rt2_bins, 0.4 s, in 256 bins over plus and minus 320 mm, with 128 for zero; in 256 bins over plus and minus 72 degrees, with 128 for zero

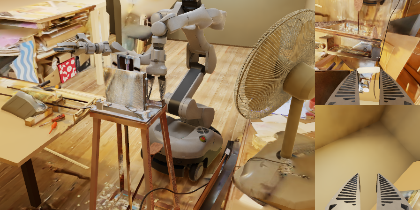R 746 -454 327, 96 -20 21, -2 -78 -62, 48. L 704 213 169, 27 10 -96, -35 94 0, 60. Base. Camera 1825 1001 825, -73 -51 -46, -57 82 0

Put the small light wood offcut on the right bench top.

0 128 128 128 128 128 128 151 128 125 131 127 128 127 129 128 128 128
